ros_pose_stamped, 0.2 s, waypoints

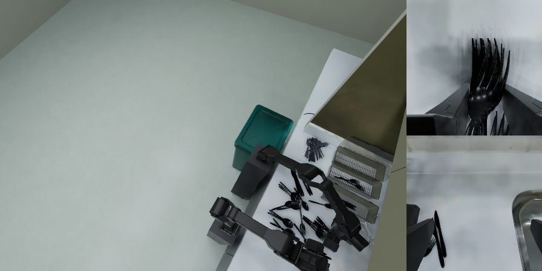R 353 -229 282, 78 -1 -63, -1 -100 0, 85. L 483 18 15, 24 -1 -97, -10 -100 -1, 22. Camera -63 -363 1263, -23 37 -90, 85 52 0
right_pose: {position: {x: 0.3532, y: -0.2293, z: 0.2823}, orientation: {x: 0.903, y: -0.003, z: 0.430, w: 0.003}}
right_gripper: {position: 0.0855}
left_pose: {position: {x: 0.4828, y: 0.0185, z: 0.0154}, orientation: {x: 0.991, y: -0.048, z: 0.123, w: 0.000}}
left_gripper: {position: 0.0222}

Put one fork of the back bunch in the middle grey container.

right_pose: {position: {x: 0.3534, y: -0.2290, z: 0.2827}, orientation: {x: 0.902, y: -0.003, z: 0.431, w: 0.003}}
left_pose: {position: {x: 0.4838, y: 0.0176, z: 0.0906}, orientation: {x: 0.983, y: -0.045, z: 0.176, w: 0.021}}
left_gripper: {position: 0.0155}
